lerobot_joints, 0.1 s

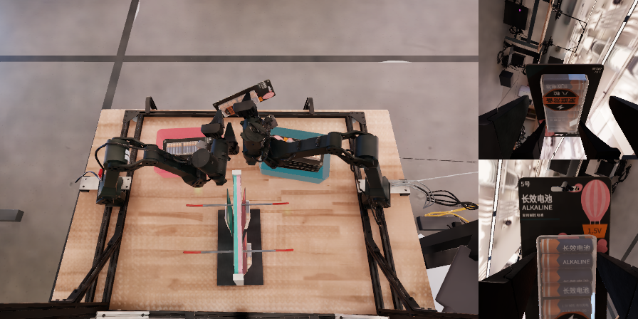R joints -11 119 79 44 78 68, 258 -24 255, 100 2 1, 2 -32 -95, 56. L joints 6 118 59 79 -78 -87, 204 59 227, 99 -10 8, -4 32 95, 79. Camera -312 -7 1026, 42 2 -91, 1 -100 -1
{"right_j1.pos": -10.5, "right_j2.pos": 119.4, "right_j3.pos": 78.6, "right_j4.pos": 43.6, "right_j5.pos": 77.6, "right_j6.pos": 67.8, "right_grip.pos": 70, "left_j1.pos": 5.6, "left_j2.pos": 118.2, "left_j3.pos": 59.4, "left_j4.pos": 79.2, "left_j5.pos": -78.5, "left_j6.pos": -87.3, "left_grip.pos": 99}

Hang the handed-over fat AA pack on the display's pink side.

{"right_j1.pos": -10.1, "right_j2.pos": 118.0, "right_j3.pos": 77.5, "right_j4.pos": 44.6, "right_j5.pos": 81.4, "right_j6.pos": 70.8, "right_grip.pos": 19, "left_j1.pos": 5.5, "left_j2.pos": 116.0, "left_j3.pos": 56.0, "left_j4.pos": 77.3, "left_j5.pos": -75.7, "left_j6.pos": -84.9, "left_grip.pos": 100}
